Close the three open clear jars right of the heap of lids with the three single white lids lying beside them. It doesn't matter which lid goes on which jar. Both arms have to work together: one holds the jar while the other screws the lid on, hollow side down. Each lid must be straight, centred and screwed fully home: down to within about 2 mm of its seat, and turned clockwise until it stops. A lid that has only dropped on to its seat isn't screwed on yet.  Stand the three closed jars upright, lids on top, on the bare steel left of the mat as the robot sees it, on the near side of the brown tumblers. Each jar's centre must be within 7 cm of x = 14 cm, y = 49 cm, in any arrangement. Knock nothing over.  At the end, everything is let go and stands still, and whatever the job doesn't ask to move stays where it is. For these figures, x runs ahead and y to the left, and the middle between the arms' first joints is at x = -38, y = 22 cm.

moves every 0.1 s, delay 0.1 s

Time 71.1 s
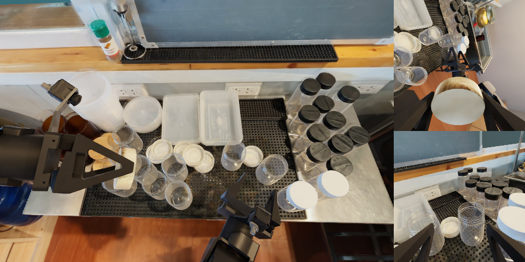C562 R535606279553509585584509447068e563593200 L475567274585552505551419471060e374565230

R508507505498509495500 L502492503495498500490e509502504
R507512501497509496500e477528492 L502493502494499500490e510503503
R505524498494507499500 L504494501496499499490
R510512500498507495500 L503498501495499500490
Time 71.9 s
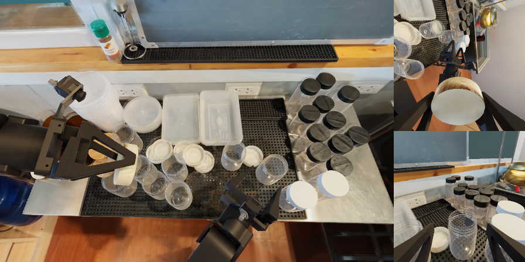C562 R537608281564503577577501436068e554602199 L475566276585553502553417483060e377565232

R506503500 L501495500
R506502500 L501495500
R506502499 L502496500
R505502500 L501497500
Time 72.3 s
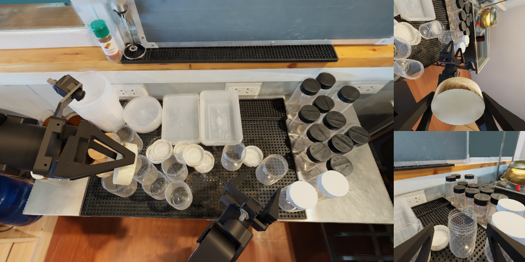C562 R537609281564504577577501436068e554602198 L475565276585553502553417483060e377565232

R502502500
R503501499
hold
hold
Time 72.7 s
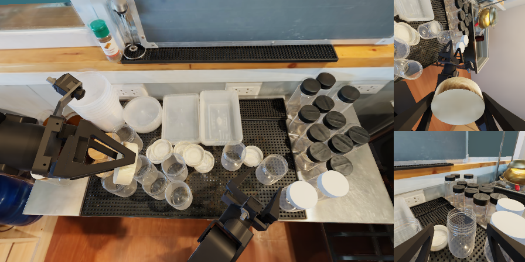C562 R538609281564504576576501435068e554603197 L475565276585553502552417483060e377565232

R504506503
R508510507
R514518508
R513520511
R508519509e483518488
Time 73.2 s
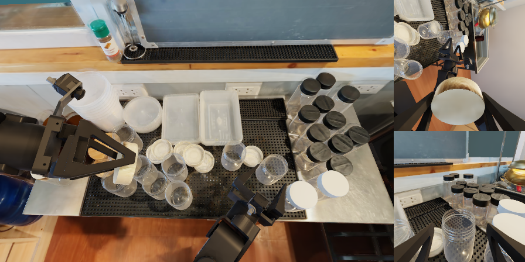C562 R543614284564503577577500436068e553605194 L475565276585553502552417483060e377565232

R506516507e484516490
R505516506
R505514508
R506511508
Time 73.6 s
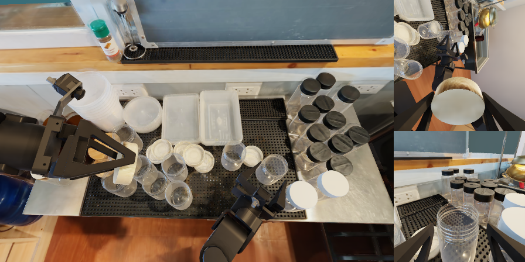C562 R546618287564504577577500436068e549609191 L475565276585553502552417483060e377565232

R504511507
R501508505
R500506504
R499505505
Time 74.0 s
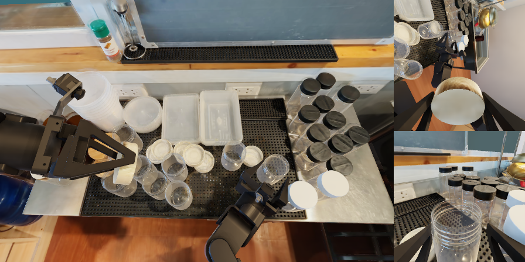C562 R548622289565504576576500435068e548610191 L475565276585553502552417483060e377565232

R500506505e490505500
R499505505e491505500
R500506503
R500507504
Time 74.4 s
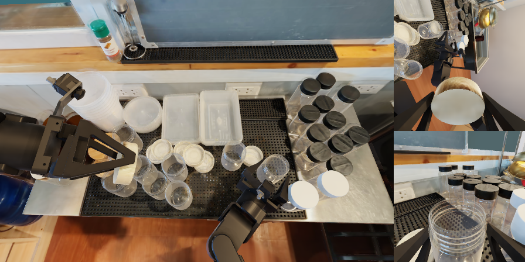C562 R549623291565504576576500435068e547611191 L475565276585553502552417483060e377565232

R500506503
R498504502
R496501502
R495500501
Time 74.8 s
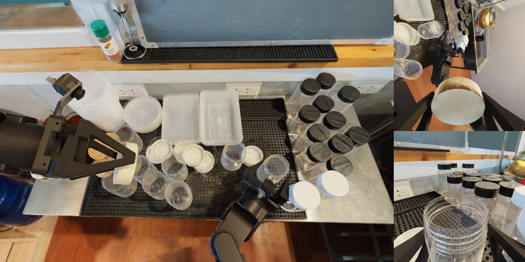C562 R551625291565504576576499435068e546611191 L475565276585553502552417483060e377565232

R496500501
R496500501
R498499501
hold
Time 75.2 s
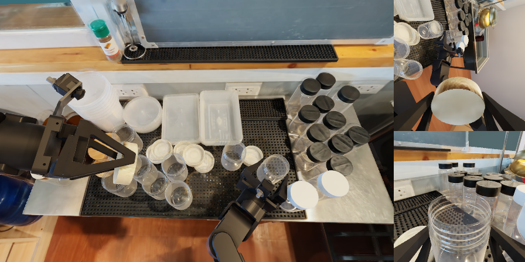C562 R549625291565504576576500435068e546612191 L475565276585553502552417483060e377565232

hold
hold
R500500500500500500474
R500500500500500500474
R500500500500500500485
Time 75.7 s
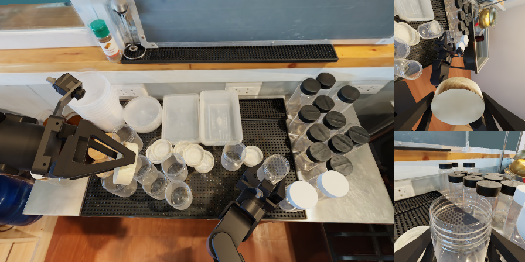C562 R549625291565504576576500435058e546612191 L475565276585553502552417483060e377565232

R500500500500500500485
R500500500500500500485
R498496499
R497493498
R494484495
R492475493
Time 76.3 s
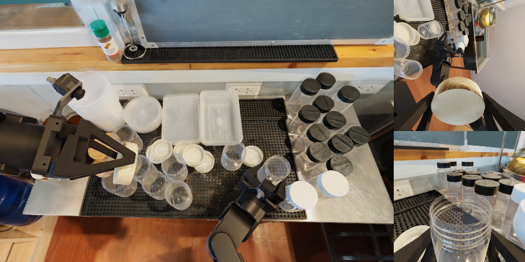C562 R549625290567508574574500433057e546611192 L475565276585553502552417483060e377565232

R487465494502498496490
R490459495503498493490
R483459497503496487490 L501500500497498500490
R476463496502496483490e506487514 L501500500495497500490e507507500
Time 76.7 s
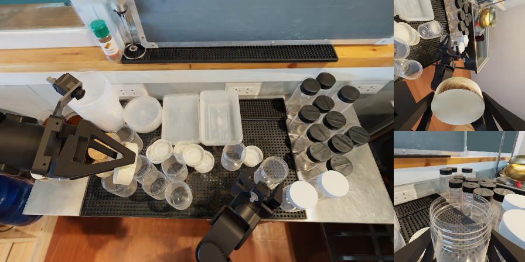C562 R543613287567502575575495434057e548608195 L475565276585553502553416486060e378565232

R470471496500495480490e502489514 L503499500491494499490e512510501
R471480495499497481490 L507501498486492498490
R470478496500496478490 L508504496484492498490
R476476497500497478490 L506506498483491498490
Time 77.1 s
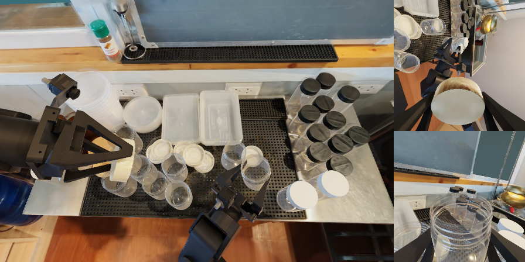C562 R528602284560485579575475438057e549604199 L475563276584554503553416505060e382566233

R481479496499498478490e500510488 L505507498483490498490
R480482494499499479490e497516482 L506506498483490499490e524519500
R482485488499501484490 L508506498484492498490e527519500
R469482491499497483490 L512505497485493497490
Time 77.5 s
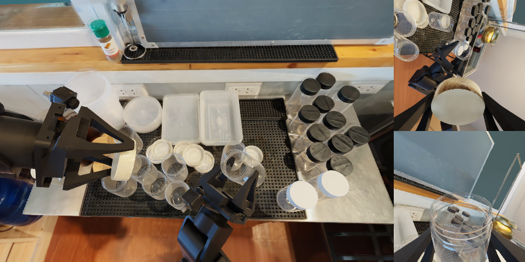C562 R520593283551468580563450440057e549605199 L476564277584554504550420532060e388570233

R468477491501496484490 L514511498489495498490
R473479492500497485490 L516513500494497498490
R482485493500498490490 L513514498495499499490
R486486494502498492490 L512514498497500500490
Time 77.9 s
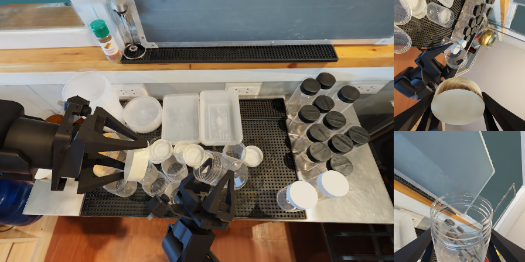C562 R509586281541460582554438443057e549605198 L481566276585553502547422542060e396574234

R486488495501498491490 L511513500
R487488495501498493490 L512514499
R488487495502498494490 L512514498
R491488497501499494490 L510512498
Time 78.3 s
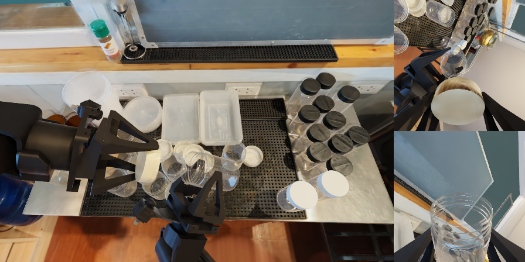C562 R505583280537458583549433444057e549605198 L483568277585552503546423543060e398575234

R494490498501499496490 L507510498
R495491497502498497490 L506510497
R495492497502499497490 L506511498
R494491497502499496490 L507512498
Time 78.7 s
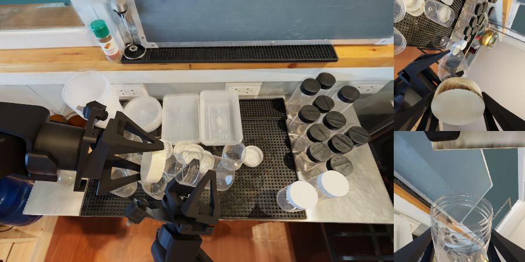C562 R502581280535456583547431444057e549605199 L485568277585552503546422543060e400576233

R493491498501499497490 L508512497
R494491498502499498490 L508511497
R496493497502499498490 L506510497
R498495498 L504509497
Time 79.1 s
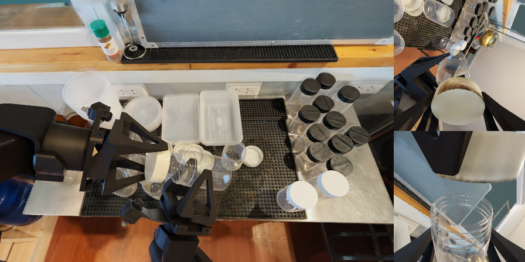C562 R501580280534456583545430444057e549604200 L486569277585552503546422543060e401576233

R498495498 L504509497
R498495498 L503509498
R498495498 L504509497
R499496499 L503507497
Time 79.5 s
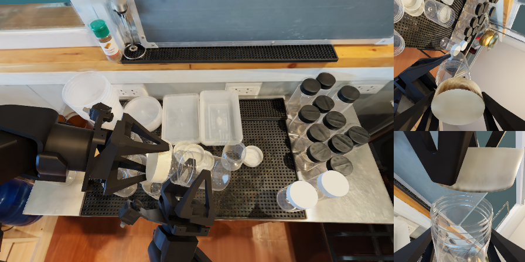C562 R500579279533455583545430444057e549604200 L486571277585553502546423544060e401577233

L502503499
Re500503497
Re500503497
R502502499
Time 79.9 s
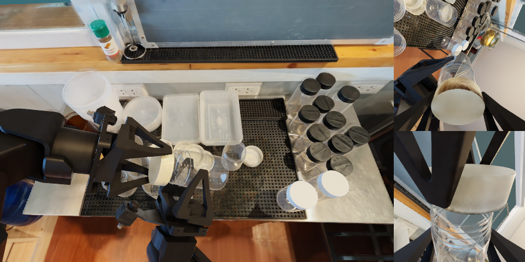C562 R499578279532454583545430444057e549604200 L487572276585553502547423544060e401578233

R502501500
R501502500
R501502500
R500503499
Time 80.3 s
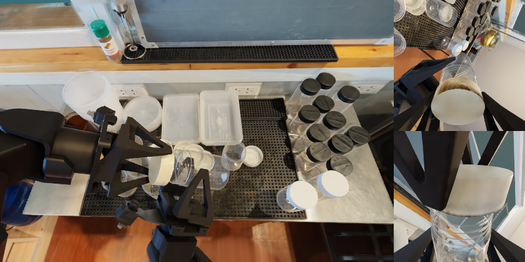C562 R500578279532454583545430444057e549604200 L487572276585553502547423544060e401578233

R500502499
hold
hold
hold
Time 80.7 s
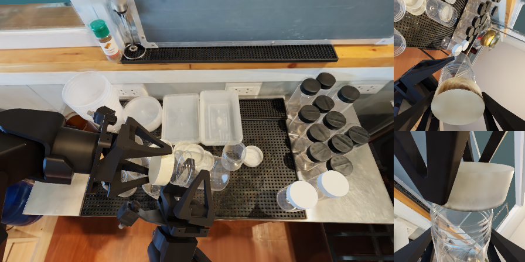C562 R500579279532454583545430444057e549604200 L487572276585553502547423544060e401578233

L501502500
L502503501
L503505501
L503507500
L504507499
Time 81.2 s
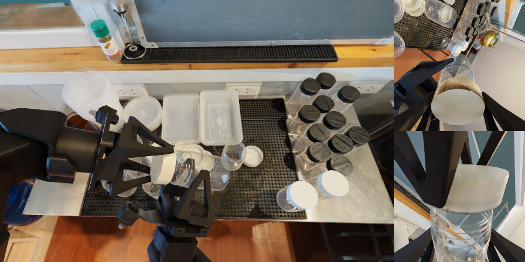C562 R500579279532454583545430444057e549604200 L488572277585553502547423543060e402578233

L504508499
L506507499
L506506499
L506506499
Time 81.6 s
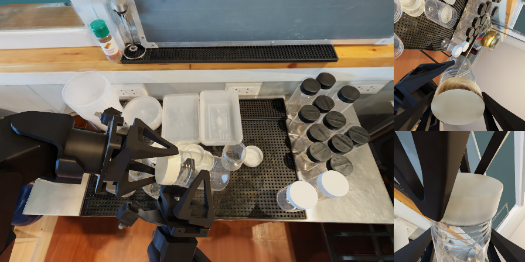C562 R500578279532454583545430444057e549604200 L490574277585553502547423543060e403579233

L505506499
L505506500
L506506500
L507506500
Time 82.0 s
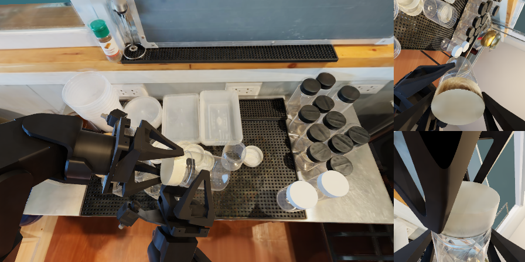C562 R500578279532454583545430444057e549604200 L492575277585553502547423543060e405579232

L507506499
L508507499
L508509499e503501500
R498499500 L509510498e504501500
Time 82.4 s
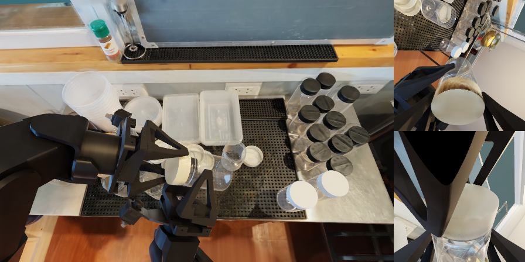C562 R502579279534455582544430443057e549604199 L494576278585552503546422543060e406579232

R495498499 L500500500500500500490
R493497499 L500500500
R493497499
R493496499
R493496499 L500500500514508501490
R493496499 L500499501528517501490
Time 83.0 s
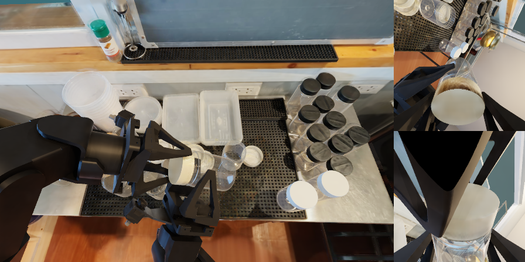C562 R503579279535455582543430443057e549604199 L495576278586551503546421539060e405579233

R490498499501497500490 L497503499534520504490
R490497498501497501490 L496502499534520505490
R491498499 L496502498533519504490
R491498499 L497503499532519503490
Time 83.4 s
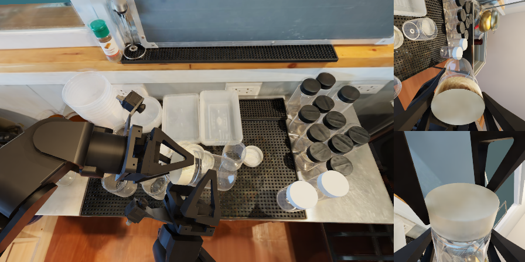C562 R503580279534455582543430443057e550604199 L495576278586551502550416478060e395573234

R492497499 L498502499532519503490
R493497499 L498501499532519503490e493496500
R495497500 L498501500532520503490e495496500
R498499501 L498501501531519501490
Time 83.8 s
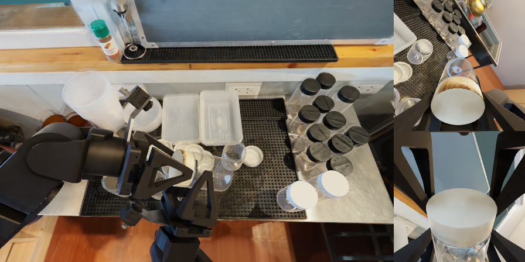C562 R501579279533454582545431444057e549605199 L495576276586552502537442427060e391570234

L499503503531518502490
L499502502531518503490
L499501502531519502490
R499498500 L498501502531519502490
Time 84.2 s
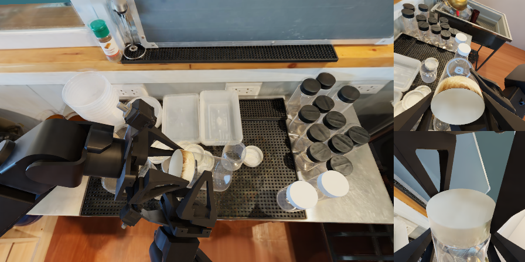C562 R501579279533454583545430444057e549605199 L495576276586551502511486402060e390566235

R499498500 L497501502531518502490
R499498500 L496499502531518502490e502490503
R499498500 L496499502531519502490e503493503
R502498501 L499496502530519500490
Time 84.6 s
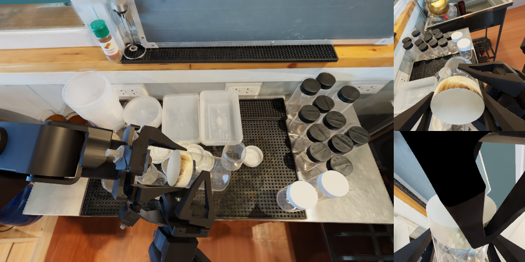C562 R500580279532455583545430445057e549605199 L494577276585552502481535408060e390561237

R503497501 L502497502530518501490
R503496500 L502497501531518501490
R502495500 L500495500532519501490
R500496499 L500500500500500500490
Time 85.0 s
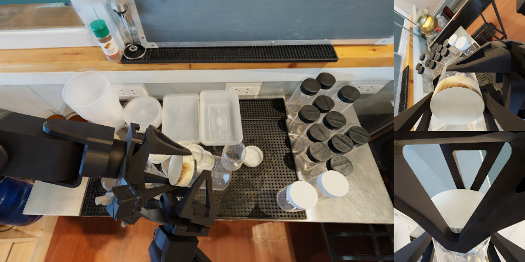C562 R501580279534455583545430444057e548605199 L495577276586551501459570441060e391559238

R498498498 L500500500500500500490
L500501506507504497490
R501502499 L502500500503501500490
R499500498
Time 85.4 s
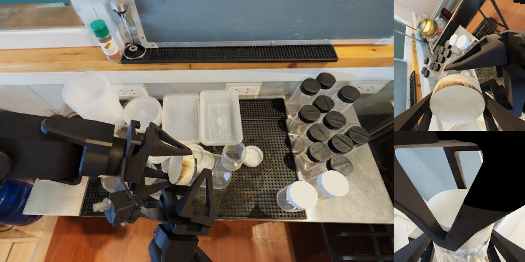C562 R501579280534455583544430444057e548604200 L495577277586551501459570441059e391558238

R499500498
R499500498 L499501500504502500490
R499500498 L499501500509505500490
R499500498 L499501499511506501490
R499500497 L500500500500500500490
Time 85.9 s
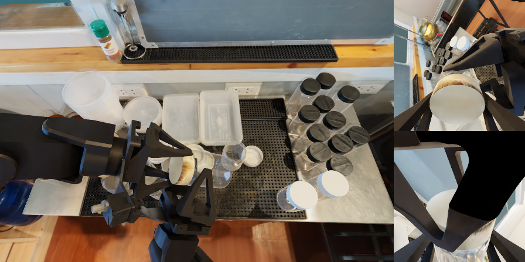C562 R501579280534455582545431444057e548604200 L495577277587549500458575448060e390557238

R499500498 L500500500500500500490
R499500498 L501498501
L501498500
R499500498
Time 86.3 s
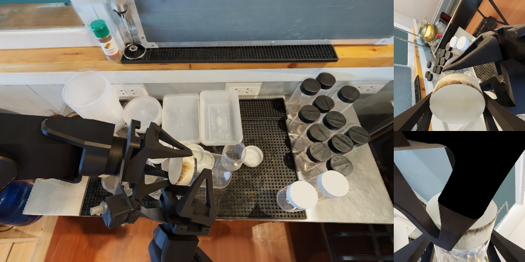C562 R501579280534455583545430444057e548604200 L495577277587550500457574448060e390556238

R499501498
R499500498500499499525
R499500498500499499525
R501501498500500500520
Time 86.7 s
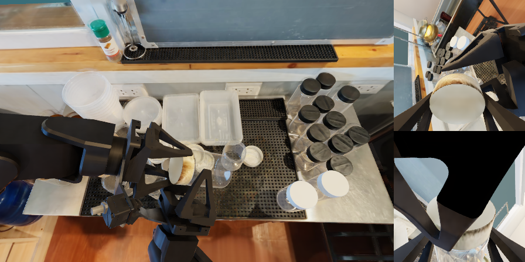C562 R499578279532454583546431444078e548604200 L495577277587550500457574449060e390556238

R506505502 L500498500
R505505502
R504504502
R503503501
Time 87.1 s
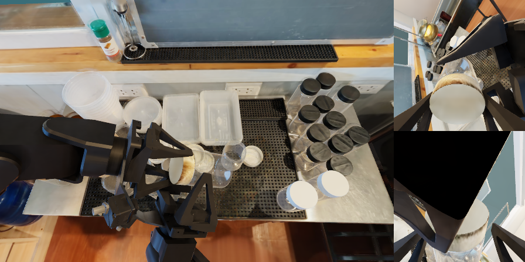C562 R499578279532454583546431444081e548605199 L495577277587550501458575449060e390556238

R500506493 L491495499500501501490
R496509486 L483490499501501502490
R494516480497499501500 L471486500503503505490
R494518477496498502500 L460484503504503507490
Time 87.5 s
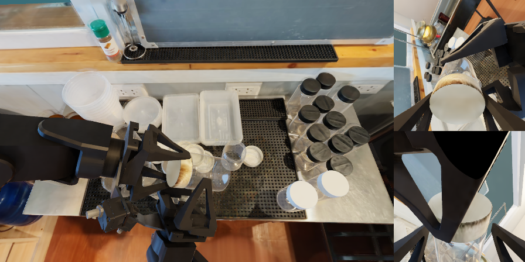C562 R499581275533454583544430444081e548606197 L491575275586552497454573450059e387553238

R493515477497498502500 L459486505504502508490
R500513488494497504500 L461493501504504509490
R507511499491496506500 L462500499504505510490
R513507503491496505500 L460501498504505511490
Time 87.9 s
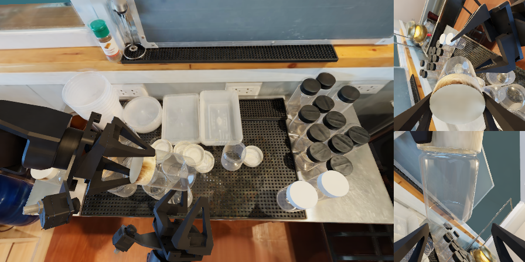C562 R499587271533463587550429451081e549608193 L476573275578562494442569457059e379544236

R509503501495498502500 L472499501503503507490
R508502502494497503500 L473498500504503507490
R510505507490496506500 L468501498504505509490
R516503507490496505500 L459501498504506511490
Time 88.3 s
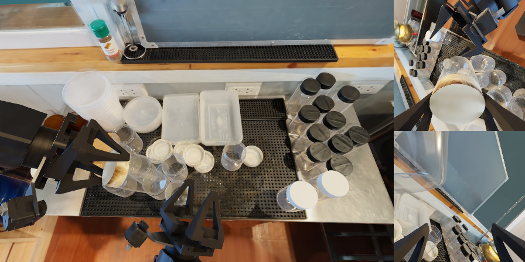C562 R502590273532475591556427461081e553607192 L467575275571570492433564462059e374538234

R511497505495497503500 L469498503503502507490
R509497505496497503500e510494498 L472498500503502507490
R510503508492496506500e511493498 L469502496503505509490
R517502508490497506500 L460501498504506511490
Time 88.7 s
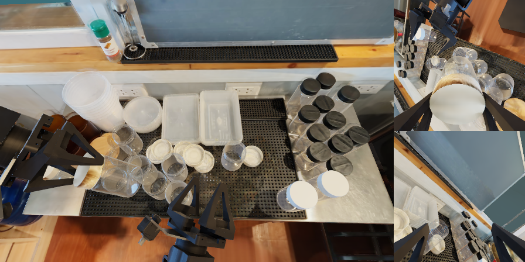C562 R505593275527488595562426473081e558604192 L455576274562578490424557469059e368531232

R516497505495499503500 L469497502503502507490
R513493506496498503500 L471499500503502507490
R512500508492497506500 L468502496503505509490e487489490
R519498510492497505500 L460501497504506510490
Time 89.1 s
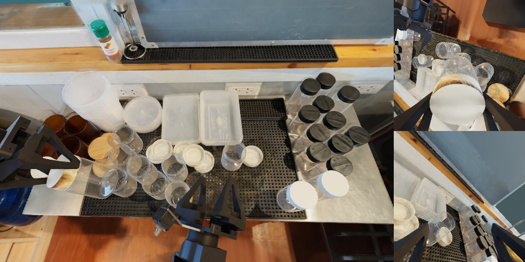C562 R510597278523505597568428487081e563600192 L441578274550586490414547478059e364524228

R515494507496499503500 L471498500503502505490
R513494507496499503500 L472500499502502507490
R511499508492497506500 L469502497502505509490
R519498510491497506500 L461503498504505510490
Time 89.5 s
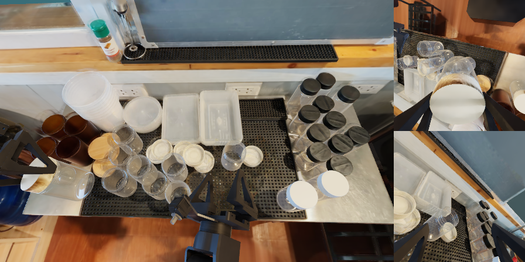C562 R514600281519518596574432498081e567596191 L430579273540591489409538486059e359520225

R516493507496499503500 L470500500503501506490
R514494507496499503460 L471502498502502506490
R511500508492496505460 L468504497502505508490
R519498511491497505460 L462504496503505509490
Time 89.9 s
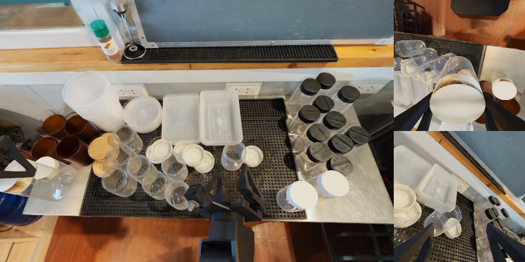C562 R518602284512531594578438510048e571591191 L418582273529595491404529493059e356517221

R518493509496500503478 L470501499502501505490
R515495508496500503495 L472502497501501505490
R514504509491497505500 L469504498503504508490
R523502512491498505500 L462505497503505509490
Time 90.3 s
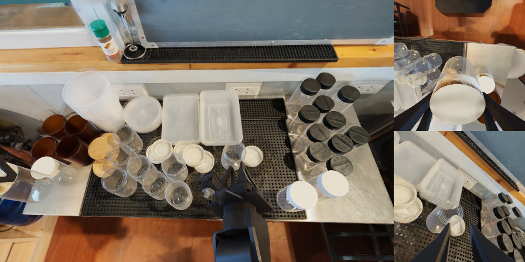C562 R521603286507540591581444519025e575588191 L408584273521597493402521498059e353515218

R523495511496501502500 L471502498502502505490e492488488
R519497509495500503500 L472502498502501505490e494488489
R514503509491497505500 L466502499503504509490
R523501513490499504500 L462505497503504509490
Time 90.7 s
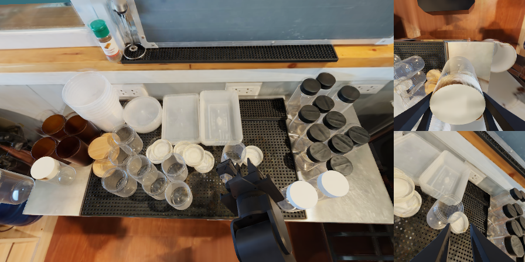C562 R525605288500551586583452529025e578583190 L396586272511599495401511505059e350512215

R522496511495502503500 L472504496501501505490
R522498512493500504500e504493500 L480512497501501503490
R520507511487496507500 L482521500503503505490
R525501514492501505500 L485521498501501504490
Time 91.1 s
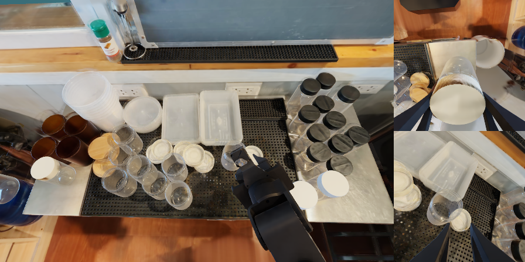C562 R530609292489564576584465541025e580579191 L385590273501600501401501510059e347513212

R527498515493502504500 L492529494
R523504512489498506500 L499536496e497526506
R525503513490499505500 L501535496e498527507
R530504515488500506500 L504534497
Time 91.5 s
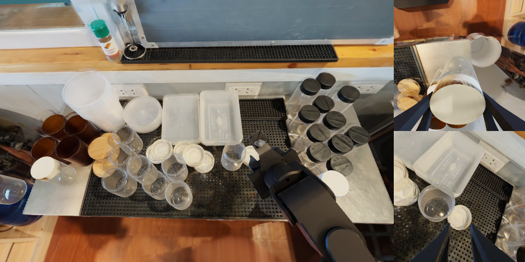C562 R536610296482572567585477548025e580575194 L385603271499600498401500512059e347519214

R528507514485498508500 L502531502
R525503515491502504500 L501519503
R515511514493502504500 L503517500
R498521509491496505500 L504514502
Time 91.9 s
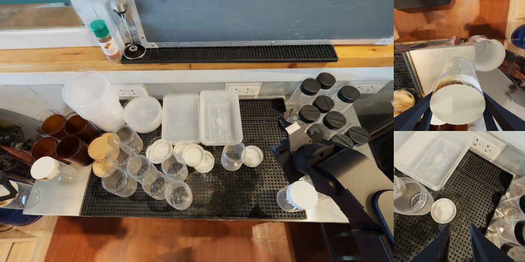C562 R546611300475579556585490552025e579570199 L385611271500600499401500511059e347525216

R499524510491498505500 L503515502e501515504
R501515509495501504500 L503515501e501515503
R500512506497501503500 L504512501
R496511504497499502500 L503508502
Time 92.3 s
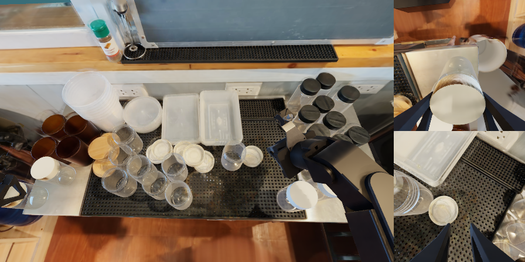C562 R548619302471583548584498554025e576570204 L385616271499600499401500511059e348529217

R492508505 L504506503
R493502505 L503507502
R495500502 L502508501
R495499502 L502506501
